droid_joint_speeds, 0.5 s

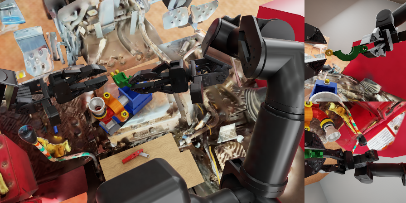R joints 31 -158 12 -103 -18 -64 -52, 426 -107 403, 32 92 -23, 55 1 83, 16. L joints 67 159 30 -60 18 -67 30, 513 -34 370, 7 -99 -13, -32 10 -94, 30. Camera 7 4 1167, 41 -16 -90, -38 -93 0

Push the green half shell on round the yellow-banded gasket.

[0.02, 0.00, -0.01, 0.02, -0.01, -0.02, 0.00, 1.00, 0.02, 0.01, 0.00, 0.02, 0.03, -0.02, -0.01, 0.72]
